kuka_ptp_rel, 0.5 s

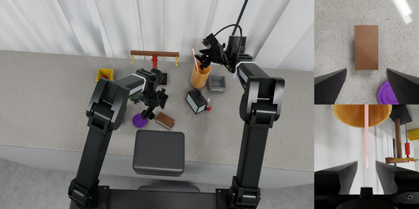R joints -3 137 105 -7 -45 -29, 606 -166 204, 57 65 -49, -74 67 3, 36. L joints -26 139 97 -50 16 -82, 369 15 67, -16 -26 -95, -84 54 0, 65. Camera -17 17 920, 45 1 -89, 2 -100 0

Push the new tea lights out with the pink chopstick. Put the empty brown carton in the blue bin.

R: PTP_REL {A1 1.01, A2 2.07, A3 3.40, A4 -1.65, A5 0.74, A6 0.14}
R: GRIP(35.8)
L: PTP_REL {A1 -0.51, A2 1.47, A3 -0.81, A4 2.45, A5 0.03, A6 -0.55}
L: GRIP(65.7)
